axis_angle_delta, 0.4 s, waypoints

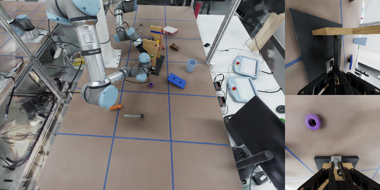R 419 -181 46, 13 49 -86, -97 26 0, 24. L 423 -76 69, 60 -42 -68, 68 -18 71, 11. Camera 414 -1141 1008, -3 58 -82, 100 6 0

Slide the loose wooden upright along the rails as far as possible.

right position: 0.7 2.3 -0.1; rotation: 0.40 -0.81 0.43 0.6; gripper: 2.4
left position: 0.0 0.0 0.0; rotation: -0.10 -0.77 -0.63 0.8; gripper: 0.0
